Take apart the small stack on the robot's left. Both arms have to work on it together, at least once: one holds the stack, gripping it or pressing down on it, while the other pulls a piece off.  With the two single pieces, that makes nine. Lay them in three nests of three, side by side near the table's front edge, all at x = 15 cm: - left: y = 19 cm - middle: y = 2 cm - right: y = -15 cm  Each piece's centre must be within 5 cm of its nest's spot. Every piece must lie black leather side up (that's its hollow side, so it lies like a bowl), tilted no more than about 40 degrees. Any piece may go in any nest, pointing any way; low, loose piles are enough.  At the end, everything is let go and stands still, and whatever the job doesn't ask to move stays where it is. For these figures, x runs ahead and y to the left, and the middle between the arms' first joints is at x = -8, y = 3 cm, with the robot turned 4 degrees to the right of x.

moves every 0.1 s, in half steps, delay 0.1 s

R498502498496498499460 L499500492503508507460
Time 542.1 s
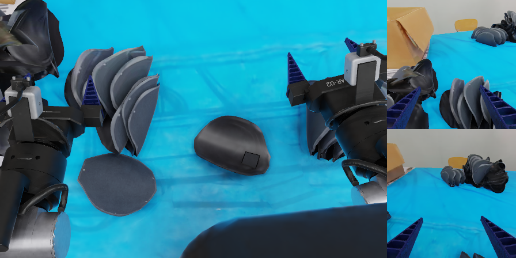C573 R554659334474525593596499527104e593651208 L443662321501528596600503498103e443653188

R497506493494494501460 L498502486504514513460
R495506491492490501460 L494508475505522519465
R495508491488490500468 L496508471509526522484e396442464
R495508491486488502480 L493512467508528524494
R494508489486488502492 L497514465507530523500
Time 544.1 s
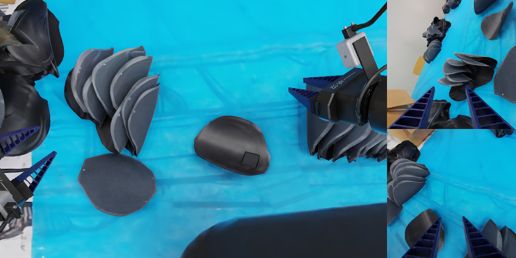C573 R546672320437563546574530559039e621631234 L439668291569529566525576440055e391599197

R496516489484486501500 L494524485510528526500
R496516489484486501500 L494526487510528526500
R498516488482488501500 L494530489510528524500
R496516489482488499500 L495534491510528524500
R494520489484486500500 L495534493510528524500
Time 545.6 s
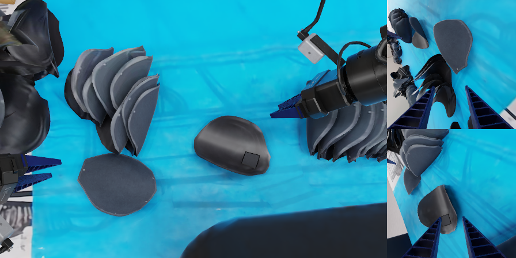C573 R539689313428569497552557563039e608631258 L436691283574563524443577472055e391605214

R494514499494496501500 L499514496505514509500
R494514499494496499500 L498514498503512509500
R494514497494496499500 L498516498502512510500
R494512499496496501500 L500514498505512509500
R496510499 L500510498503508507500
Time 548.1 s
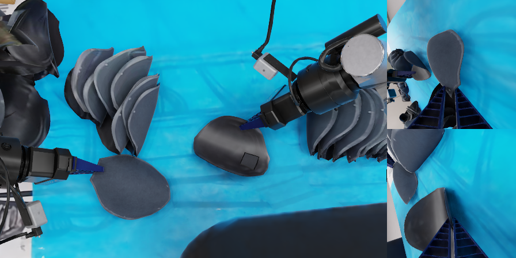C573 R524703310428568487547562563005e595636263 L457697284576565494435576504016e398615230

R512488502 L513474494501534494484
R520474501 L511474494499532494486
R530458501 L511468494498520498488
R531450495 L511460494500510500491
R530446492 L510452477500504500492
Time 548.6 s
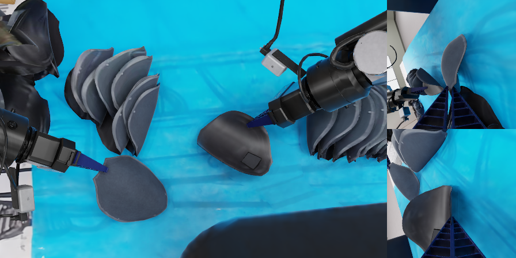C573 R529696309428569488548561562002e600635261 L460689282575562477441578518007e401614237

R530448490 L511446465500502498493
R530452490 L509448453500500498495e465440464
R530454492 L510450451e469438465
R517472497 L505472466
R506490501 L508490487
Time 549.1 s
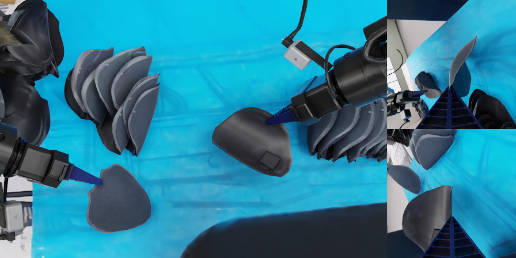C573 R535685307428569488548561563002e607632259 L462677273575562477441579518002e395604232

hold
hold
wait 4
L500500500468474511498
L500500500434448520498
L500500500426440523498
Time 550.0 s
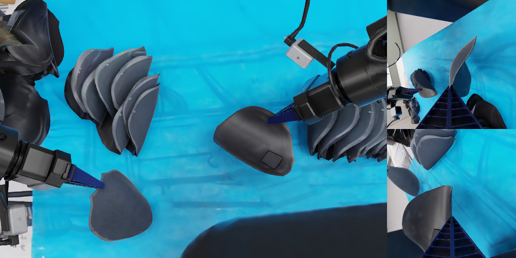C573 R535685307428569488548561563002e607631259 L462677273575561477435575486002e394602232

L500500500426440523498
L500500500426440523498
L500500500425440525498
L498500500425440525498
L500498500426440523498
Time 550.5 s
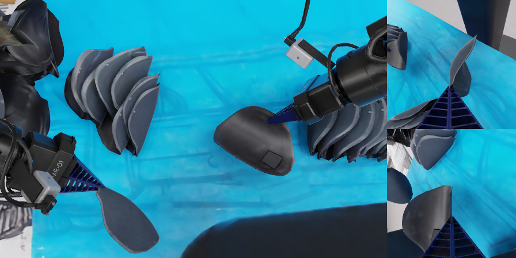C573 R535685307428569488548561563002e607631259 L463676273575561477455523414002e395598235

L498500502426440523498
L497502504425440525498
L500502502425440525498
L500500500426440523498
L498500500426440523498
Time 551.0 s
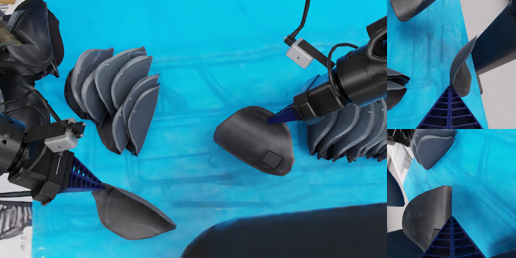C573 R535685307428569488548561563002e607631259 L463676273576561477512452413002e396595239

L498502500425440525498
L498502500423440525498
L500500500424440523498
L523512497457464514498
L546524493491490505498
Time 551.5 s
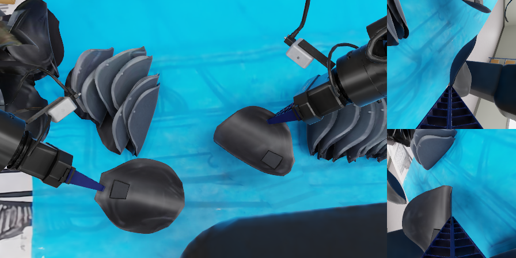C573 R535685307428569488548561563002e607631259 L464677274576562478556422473002e398595243

L561528487
L561530487500498500498
L561532487
L559532487498498500498
L556536491
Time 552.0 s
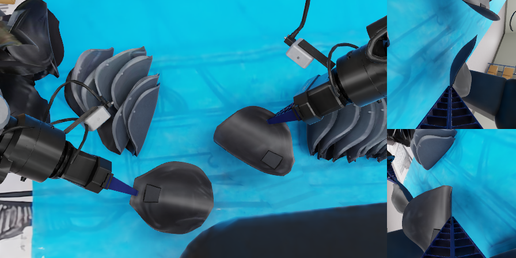C573 R535685307428569488548561563002e607631259 L480685272576562480557422474002e401600246

L552544492500498500498
L541548494e519542511
L529550496
L521544505
L516536504
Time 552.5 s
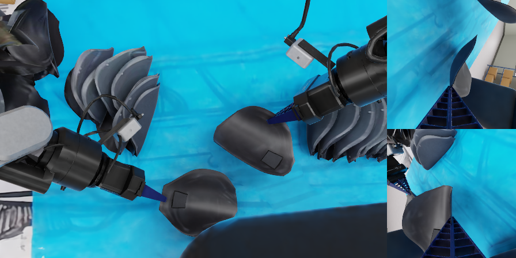C573 R535685307428569488548561563002e607631259 L490696271577561481557421475002e405607249

L506520503500500500526
L498508500500500500526
L484492501500500500525
L475480506500500500509
L466466509
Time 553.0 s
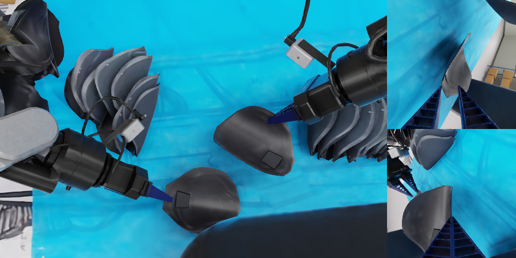C573 R535685307428569488548561563002e607631259 L488697272577561481557421476033e406608249

L466458511
L466454511
L468452511
L468452509
L468454509
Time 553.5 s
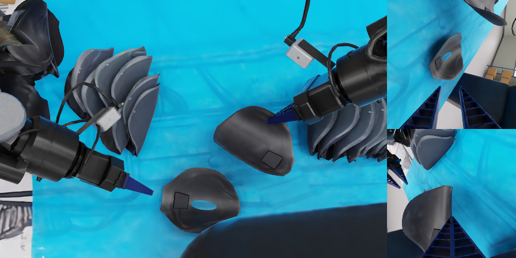C573 R535685307428569488548561563002e607631259 L479685274577561481557421476033e402602246

L481472505
L495490503
hold
hold
hold
R482504483503492505499 L489496506502498500488
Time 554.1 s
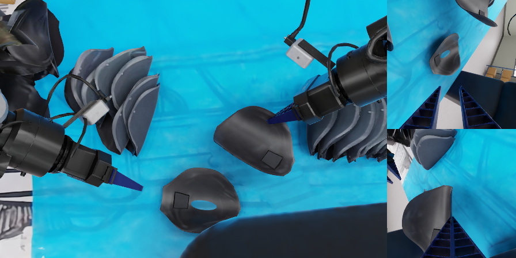C573 R535685307428569488548561563002e607632258 L477682275577561481557422475033e400598244

R464508468507484509499 L476494510504496503488
R450510456508480511499 L467492517506494503493
R446510455508480511499 L465490517506494503500
R447512453508478511499 L463490517505492505500
R447512453508478511499 L461492516505492505500
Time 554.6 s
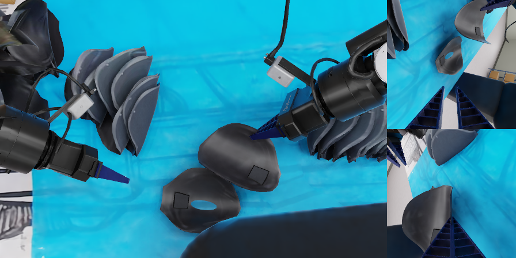C573 R524687297425563480531560573002e604636256 L469679279576564487560424475022e398595242

R447512453508480511499 L463492517506492503500
R445512453508480513499 L465492517506492503500
R450524456508482511499 L463492517506492503500
R456536461507484509499 L463490518506494503500
R468544473503490505499 L461492518505492505500
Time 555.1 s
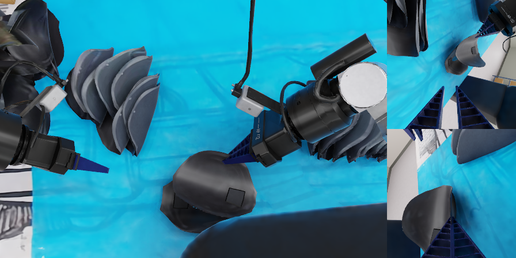C573 R512692286423558472512556582002e598641254 L461677283575566495564427476022e396591238

R480550485 L463490518505492505500
R489544492 L464490521508492503500
R491538493 L464492521508492503500
R494520497500500500517 L462494522505492505500
R498508498500500500517 L464494525505490505500
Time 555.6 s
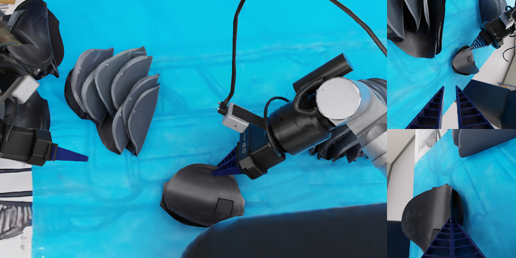C573 R509701285423557471511556582005e595644252 L452675288572569504568430477022e394588234

R516492502500500500514 L468492525507490505500
R533478511 L467492527507490505500
R524464528508504501494 L469494530507492505500
R502456537514510504493 L469494532509490505500
R474458538519514507500 L472494534509490505500
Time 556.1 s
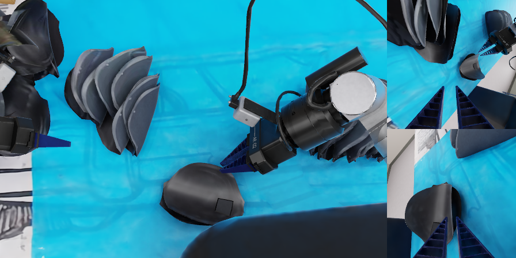C573 R513695289422557476513553584013e597643252 L444673295569571514572434479022e394587233

R455466540523514508500 L474494534507490505500
R444466536525514508500 L478496537507490505500
R442466535523516508500 L480496539509490505500
R442466535523516508500 L482498540509490505500
R442466535523514508500 L483500542507488505500
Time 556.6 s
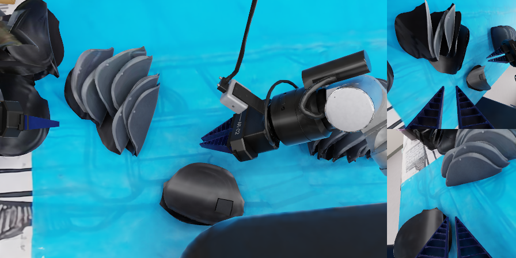C573 R501687300417556501525536590013e596646248 L439672304564573525577439481022e394586233

R442466534523514508500 L487500543507490505500
R444466534523516508500 L490500541509490505500
R442468534523514508500 L490500541509490505500
R440470535523514508500 L490500539507490505500
R438476535523514508500 L492504541507490505500
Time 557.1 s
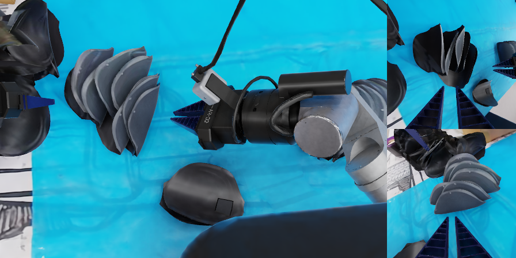C573 R487679311416548524536518591013e588650245 L437672314558573536581443485022e394586234

R436482533521514507500 L492506541509490505500
R459494516511508506500 L497506522506494503500
R466502513509506505500 L501510516504496503500
R464506521512508504500e481502505 L503514517503494505500
R459504516510506504500e482500511 L505514517503494505500
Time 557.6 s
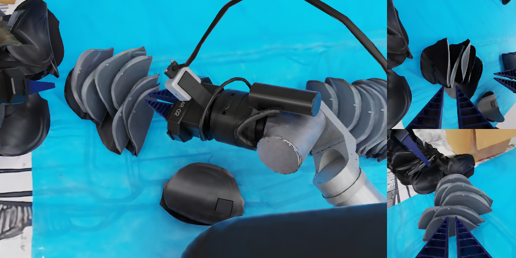C573 R476677317416540538544508589013e580653243 L436673321553573544584447488022e395587236

R476504510506504501500 L504508511
R478504509506504501500 L505510507
R478502511506504501500e490498511 L503510507502498500500
R479504507504502501500e496496516 L503510507
R483504507506502501500 L504512501
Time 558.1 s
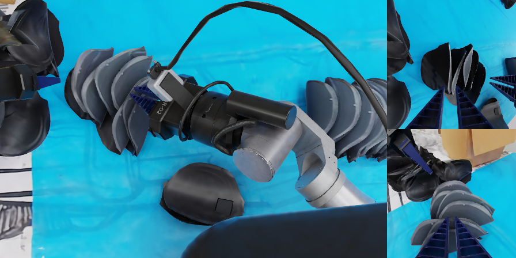C573 R470678320418537543547504588013e577652245 L437675324551572546584447489022e395588237

R485504506 L504510501500498502500
R485502504504502501500e496496510 L502510500
R485502508e498494514 L504508503
R485502506504500501500 L503508505
R491502503 L500506502
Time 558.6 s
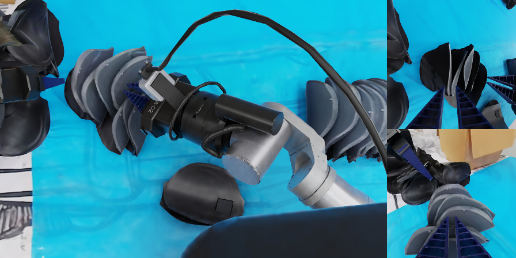C573 R467679322418535546549501587013e575652247 L439677324551573547585448490022e396589238

R496500499 L498502502
L496502501
hold
hold
hold
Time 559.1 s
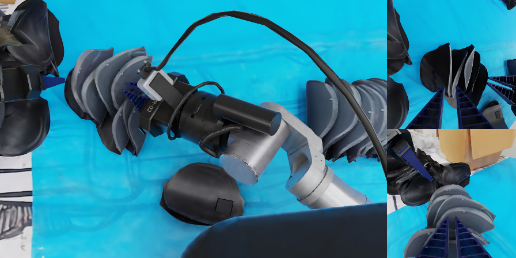C573 R467679322418534546549501587013e575652247 L438677324550573547585448490022e396590239

hold
R498512500 L507516507
R496524499 L516530517502502502500
R498532500500498500500 L521538521
R498532500e513490522 L521540521
R502532502500498498500e514488525 L517534519
R500532500 L512528514
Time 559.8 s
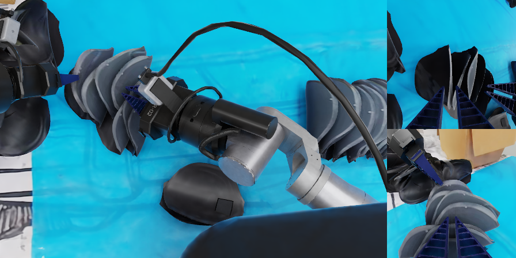C573 R466684323417533545548501588013e576651249 L444685329550573547585448489022e399595244

R502526498 L503514509500500500478
R505522495 L500506502500500500478
R507520495 L498500502500498500490
R505520495
R505518495
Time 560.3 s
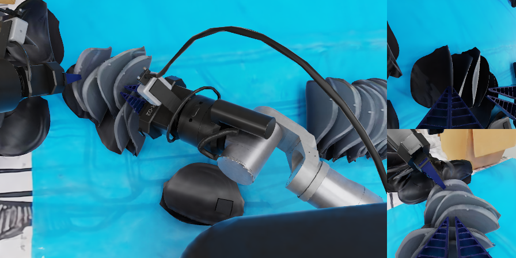C573 R465685323417532545548500588013e576650251 L445687331550572547585448489002e400597246

R507518495
R507520493 L490484500
R505520493 L482464501
R505518495 L478444497
R505518495e507496507 L483436491
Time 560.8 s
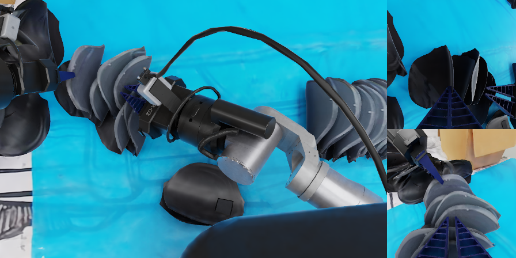C573 R465685323417532545548500588013e576650251 L441681330550573547585449490002e399594244

R505520493e509494509 L491460493
R507520493 L498466490
R507518493 L499462482
R507518495 L494458485
R505520495 L500476490
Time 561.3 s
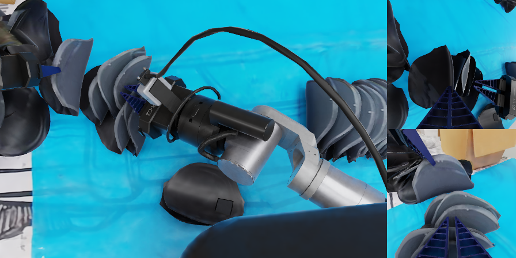C573 R465685323417532545548500588013e577649252 L439670327550573547585449489002e396586239

R505518493 L499482492
R507518493 L500480490
R507518493 L497478491
R505518495 L499482492
R505518495 L499484494
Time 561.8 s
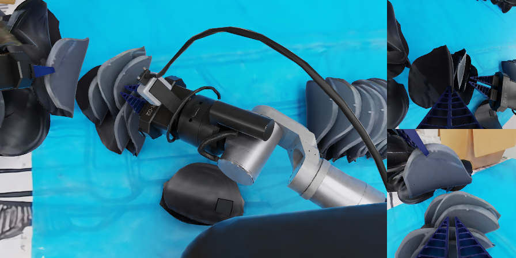C573 R465685323417532545548500588013e577649253 L438666325550573547585449489002e395583236

R505518493 L501484494
R507518493 L499484494
R505518495e507494507 L499486494
R505518495e507494509 L500492498
R505518493 L502496500
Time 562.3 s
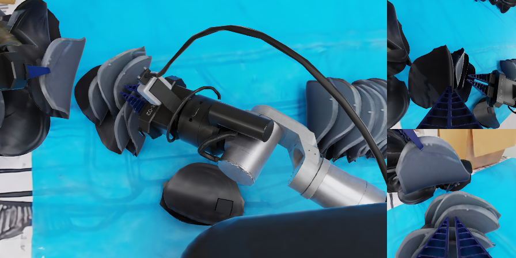C573 R465685323417532545548500588013e577649253 L437664324550573547585449489002e395581234

R507518493 L502496500
R507518493 L502496500
R505518495 L502498500
R505518495
R505518493
R507518493
R507518495
R505518495
R505518493
R505518493 L504498484508510501498
R505518495 L509498471514518504498
R505518495 L509502455517524507498
R505518493 L512500449521530509498
